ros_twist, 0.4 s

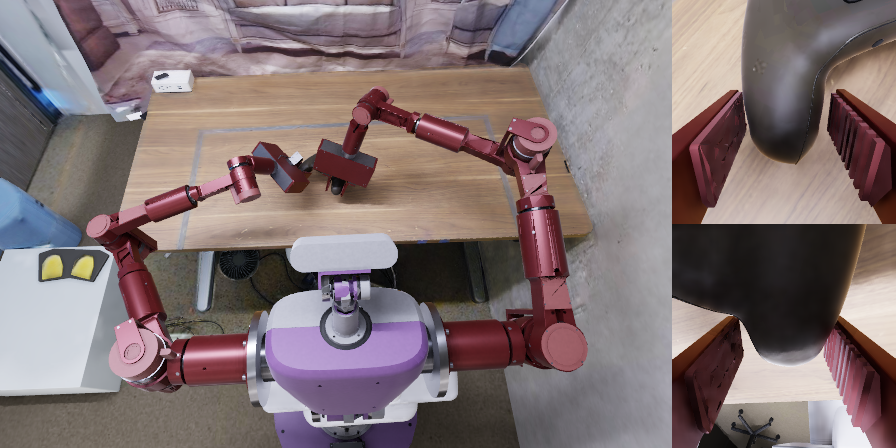R 503 -2 82, -7 24 -97, -33 -92 -20, 40. L 580 98 80, 46 -46 -76, -80 -59 -12, 40. Camera -112 17 1037, 46 -1 -89, -5 -100 -1

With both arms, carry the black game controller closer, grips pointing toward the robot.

right_twist: {linear: {x: -0.025, y: -0.038, z: -0.005}, angular: {x: -0.01, y: -0.01, z: 0.25}}
right_gripper: {position: 0.000}
left_twist: {linear: {x: -0.052, y: -0.021, z: -0.002}, angular: {x: -0.01, y: -0.03, z: 0.25}}
left_gripper: {position: 0.000}
